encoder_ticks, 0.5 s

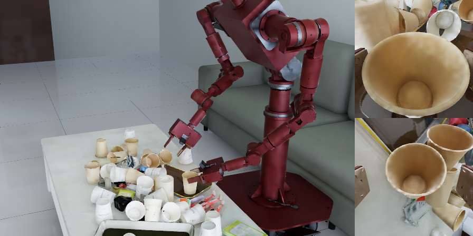R joints -72 110 69 -83 -57 39 -38, 333 -105 101, 63 -7 -77, 76 -15 63, 74. L joints 55 101 -67 -45 7 -23 8, 334 153 82, 80 -47 -37, -51 -86 0, 73. Camera 964 1673 955, -33 -88 -34, -94 35 0
1231,3303,2831,1104,1395,2490,1610,74,2676,3200,1285,1538,2125,1791,2141,73

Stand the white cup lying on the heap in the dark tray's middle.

1231,3303,2831,1104,1395,2490,1610,73,2688,3194,1289,1511,2130,1803,2139,74
